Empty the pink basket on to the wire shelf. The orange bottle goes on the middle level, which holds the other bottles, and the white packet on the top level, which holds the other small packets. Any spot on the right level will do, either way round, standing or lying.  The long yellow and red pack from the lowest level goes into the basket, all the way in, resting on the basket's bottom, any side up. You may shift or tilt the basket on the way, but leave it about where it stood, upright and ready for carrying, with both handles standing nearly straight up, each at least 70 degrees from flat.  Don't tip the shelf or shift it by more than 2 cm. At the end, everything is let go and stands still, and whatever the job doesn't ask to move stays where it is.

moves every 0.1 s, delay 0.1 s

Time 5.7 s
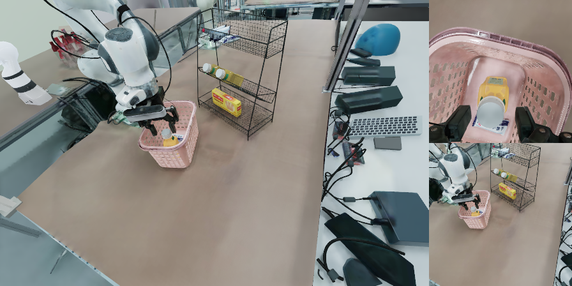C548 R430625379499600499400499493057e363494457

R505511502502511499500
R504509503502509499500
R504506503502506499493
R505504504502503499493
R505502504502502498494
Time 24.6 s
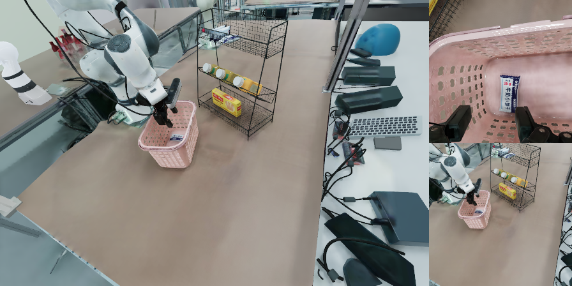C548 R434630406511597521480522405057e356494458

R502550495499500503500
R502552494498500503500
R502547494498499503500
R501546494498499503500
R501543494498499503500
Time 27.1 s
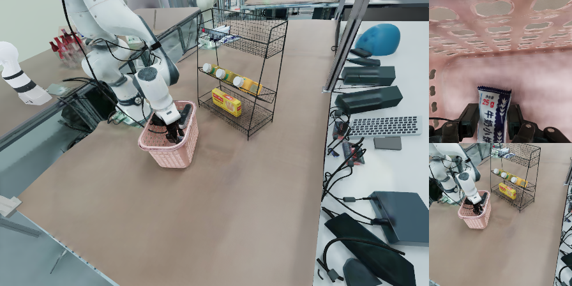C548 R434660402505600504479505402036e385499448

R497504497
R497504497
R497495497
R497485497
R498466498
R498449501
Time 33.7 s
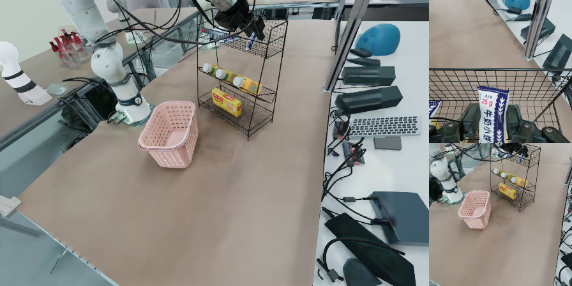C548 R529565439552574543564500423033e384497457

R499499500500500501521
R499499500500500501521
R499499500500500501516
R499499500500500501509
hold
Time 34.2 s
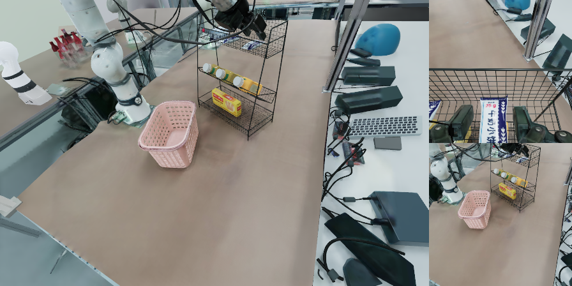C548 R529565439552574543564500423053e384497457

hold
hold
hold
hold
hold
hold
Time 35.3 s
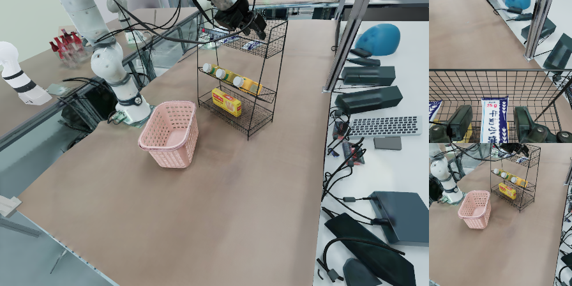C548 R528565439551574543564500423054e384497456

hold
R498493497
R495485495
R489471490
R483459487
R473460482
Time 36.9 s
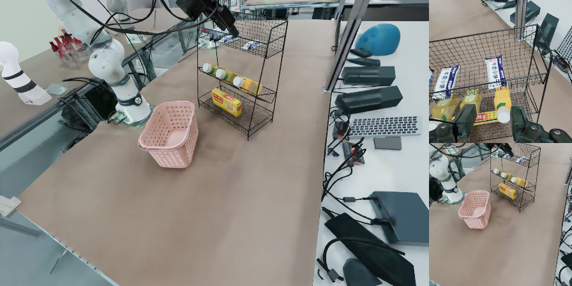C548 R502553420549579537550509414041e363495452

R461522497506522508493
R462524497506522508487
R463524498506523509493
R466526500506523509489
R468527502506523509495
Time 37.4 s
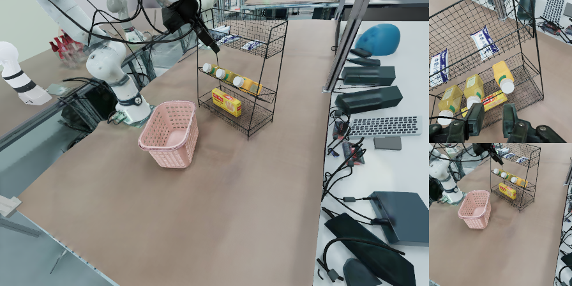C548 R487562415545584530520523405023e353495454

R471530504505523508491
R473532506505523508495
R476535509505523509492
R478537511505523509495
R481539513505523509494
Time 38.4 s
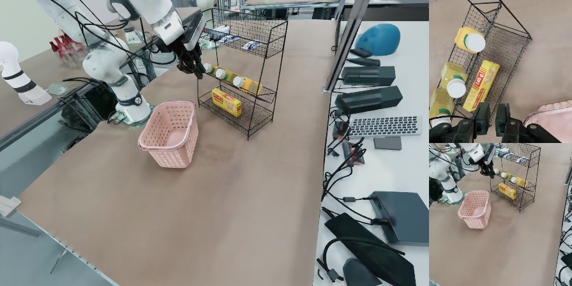C548 R473587420532592521459534415007e348495460

R490546516504523510494
R490547514504523510494
R491548512503520509494
R493549510503517507500
R496550506502512504500
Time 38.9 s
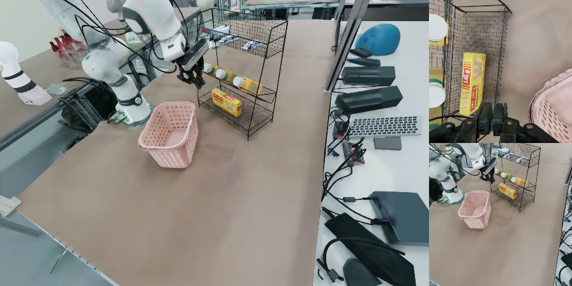C548 R469602426523595520433530432001e352494462

R498551504501508502500
R499547501501505500500
R499542501501503499500
R496528497
R494517494500500497500
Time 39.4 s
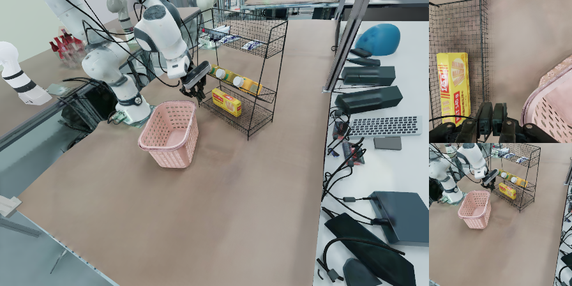C548 R467620426519596518425526439000e360494460

R490507489500500496500
R486503486501500496500
R483501484501499496500
R480501484501499496500
R478500485501499496500
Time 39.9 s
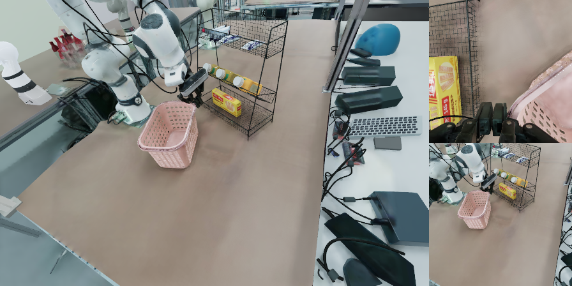C548 R464622420520596518425527440000e362494459

R476500485501499497500
R475499487501498497500
R476499489501498497500
R478499492500498497500
R482499497500498498500
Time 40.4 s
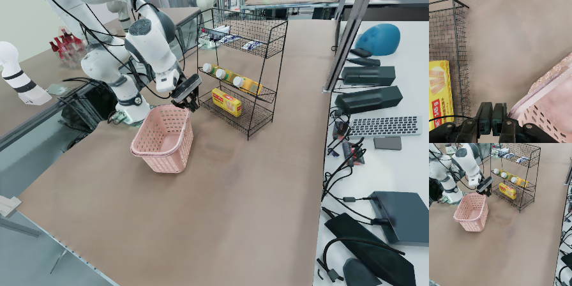C548 R458622413521596518425528441000e360494458

R483499499500497498500
R484499499500497498500
R484500498500497498500
R483500497
R482500496
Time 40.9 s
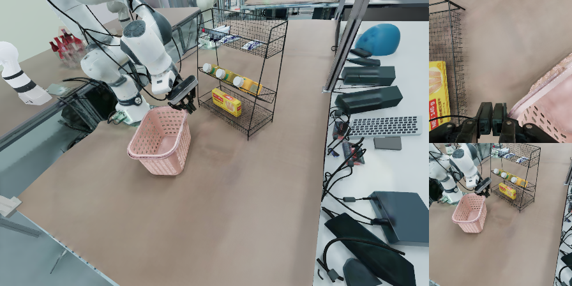C548 R456622411522596518425528440000e359494458

R483501498
R485501500
R488501502
R489501504
R489501504
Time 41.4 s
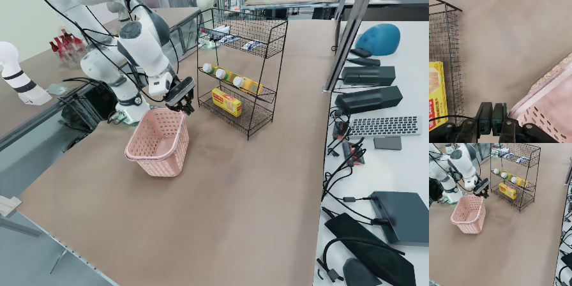C548 R454622409522596518425529440000e357494458

R490501504
R493500503
R496500502
hold
hold
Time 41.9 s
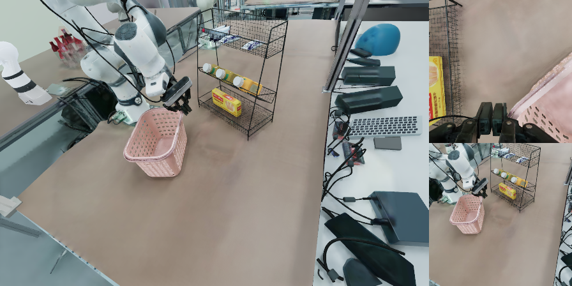C548 R451622410523596519427530439000e355494459

R503500499
R503500499
R503500499
R503500499
R503500499
R503500499
R503500499
R503500499
R503500499
R503500499
R503500499
R503500499
R502501499
R502501500
hold
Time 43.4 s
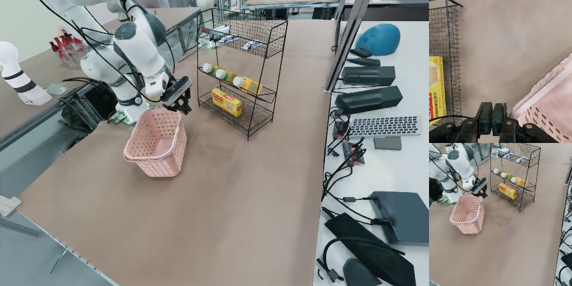C548 R451622410523596519427530439000e355494459

hold
hold
hold
hold
hold
R507500505502500499514
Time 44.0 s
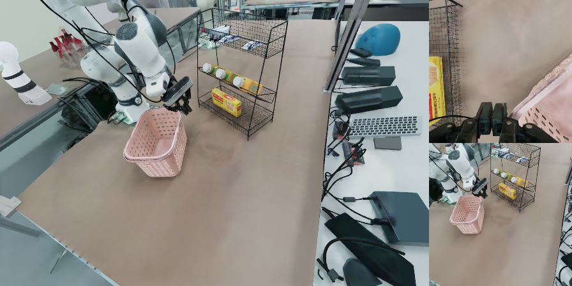C548 R452622410523596518427529438000e356494459

R514501511504500497506
R526503519507500495518
R534505525510499493511
R532506522509498493512
R533508521510497492515
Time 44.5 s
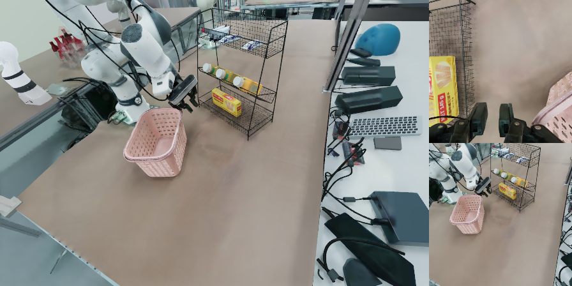C548 R460622418528593526428538441020e360494457

R534510521511497490510
R530509517510497491508
R531511518511497490507
R533513520512496489505
R529511518512496490505
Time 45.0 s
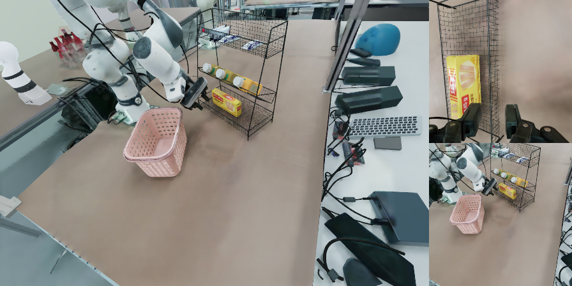C548 R472626426537585538435553446036e370495454

R530513518513496489500
R530512517513496489500
R529511517513496489500
R521508510509497492500
R519507508507498492508
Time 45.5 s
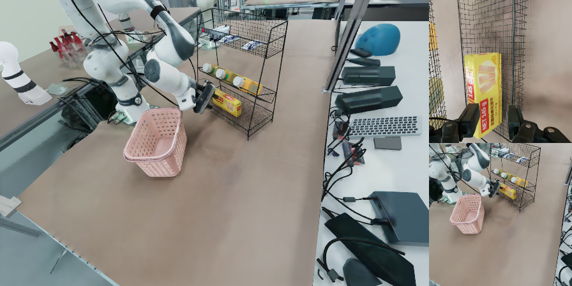C548 R481631434544574551443567453036e383497452

R517504507507498492508
R516501508507498492506
R514501507506498493500
R513501505506498494500
R512500504505499494500
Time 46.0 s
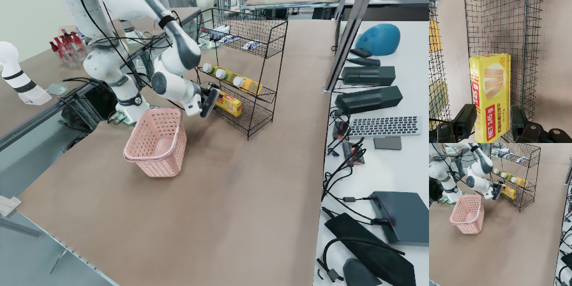C548 R486633437547568556447573456044e390500450

R511499504505499494500
R510499504505499494500
R509499504505499494500
R507498502503499495500
R505497499502500495500
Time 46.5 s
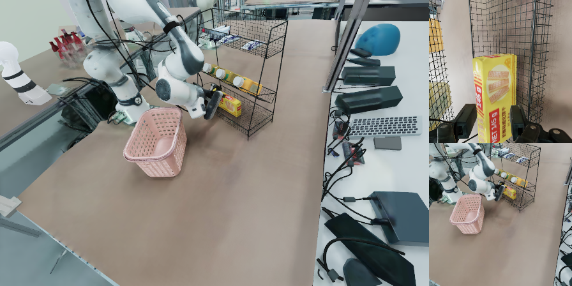C548 R489635439549564559450576459043e395502450

R504495498502500496500
R503494499502500496500
R503493499502500496500
R503493499502500496500
R502495498502500497500
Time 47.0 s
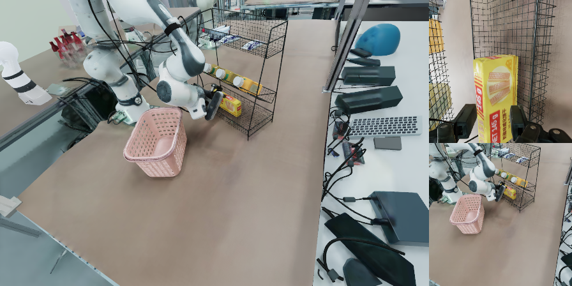C548 R490635439550563560451577460043e396502449

R501497499
hold
hold
hold
hold
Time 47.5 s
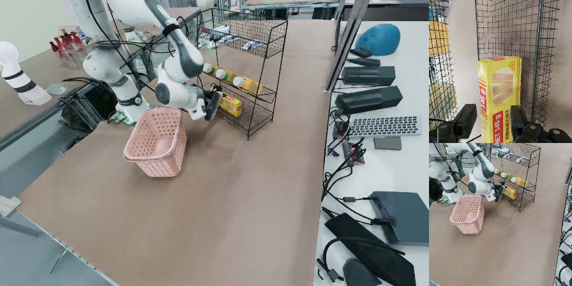C548 R490634439551561561453579461043e396503449

hold
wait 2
R508504505
R516509511499502500500
R523513516499502500495
R526518519498502501495
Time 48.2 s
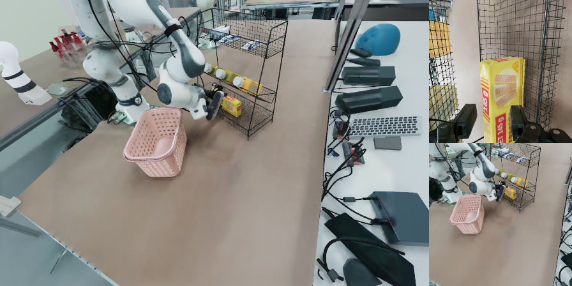C548 R493634441553559561453580463042e398503449

R522521515498502502500
R517522509497501502500
R510522503497501501500
R506522499497501501500
R503518497497501501500
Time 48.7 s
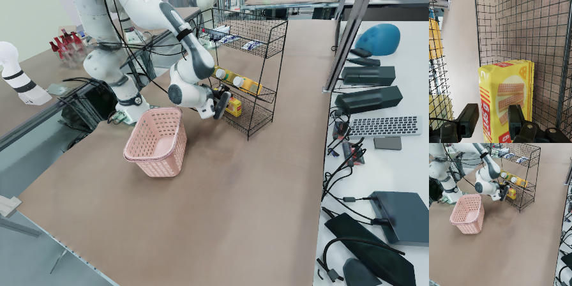C548 R499640446553559561453580464038e403506450

R501514496497501501500
R498511495497501501500
R496512494497501501500
R493512492
R491512490
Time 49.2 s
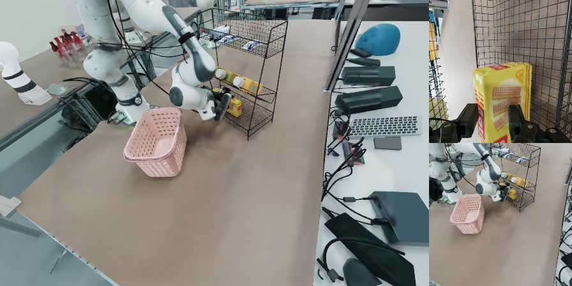C548 R500641447554559561453581463039e405507449

R488512488
R485512486499501501500
R483510485499501501491
R480508484499501502491
R478509483498501502493
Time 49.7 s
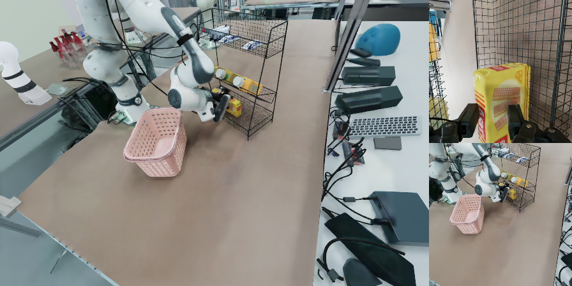C548 R499641445555557561455582465033e405508448

R475513482497500503500
R476513485497500503500
R475511485497500503492
R474509485496500504492
R473508485496499504494
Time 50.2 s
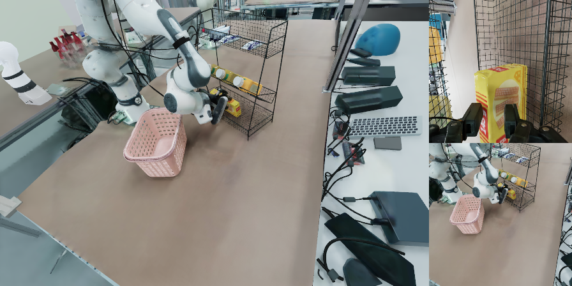C548 R497639442557554562457584467022e404507447

R472511485496499505500
R473511487496499504500
R477511491497499504500
R480510494497499504500
R482509497497499504500
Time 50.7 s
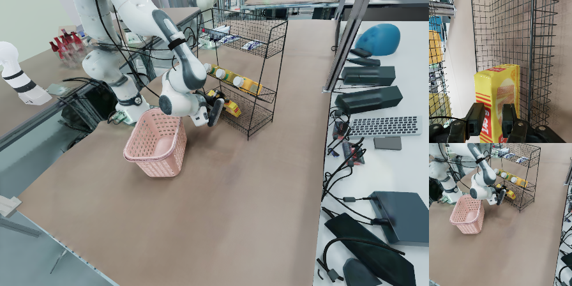C548 R494640438557555561456583467022e403507446

R484509498497498504500
R484509499497498504500
R484508499497498504500
R485508499497498504500
R485508499497498504500
R486507498497498504500
R487505496497498504500
R488503497497498504500
R490501498497498503500
R492499500497499503511
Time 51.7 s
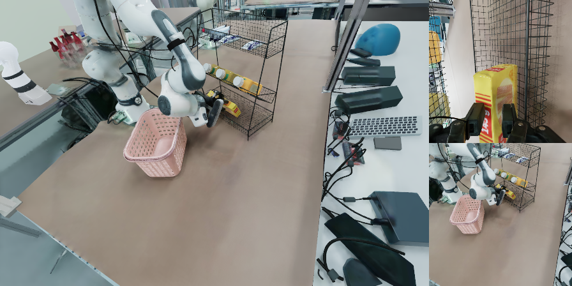C548 R493640438557555561456583466022e402507446

R494497502497499503511
R496495503496499505519
R498494504496499506512
R499495506495499507511
R500496507494499508506
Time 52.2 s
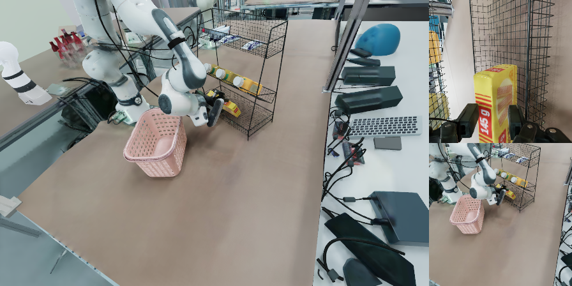C548 R494640438556557560455582465044e402506447

R499499506493499510500
R499500506492500511500
R499502505491500511500
R499503505491500511500
R498505504491500511500
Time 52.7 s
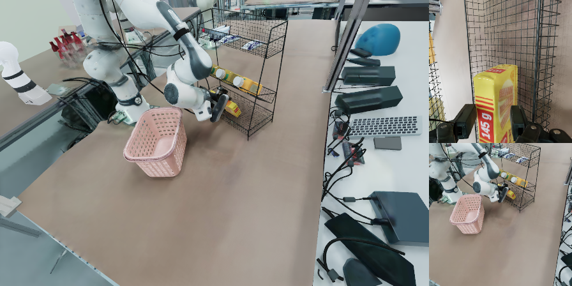C548 R496640440550565557449576460044e402505449

R497507503492500511500
R493510499493500510488
R489511496493500508488
R486513493494501508490
R483517492494501508465
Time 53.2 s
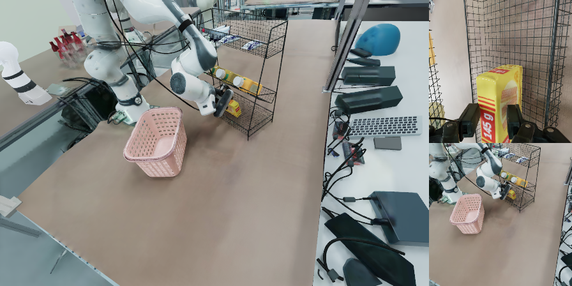C548 R498639442546570555445571456034e401505451

R483518492494501507467
R483518492494501507469
R482521493494500507477
R481523493494500508484
R481525493494500508491
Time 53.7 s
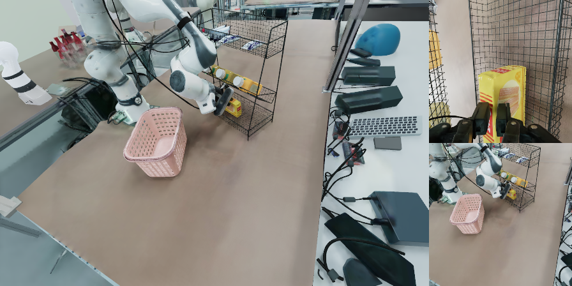C548 R499637441547569554445571456005e400504452

R480527493494500509500
R480527493494500508500
R480527494494500508500
R480527494494500508500
R480527494494500508500
R480527494494500508500
R480527494494500508500
R480527494494500508500
R480527494494500508500
R480527494494500508500
R480527494494500508500
R480527494494500508500
R480527494494500508500
R480527494494500508500
R480527494494500508500
R480527494494500508500
R484518494496500506500
R488509495497500505500
R491500496498500503500
R495492497499500501500
R489490495501500499519
R484488493503500497519
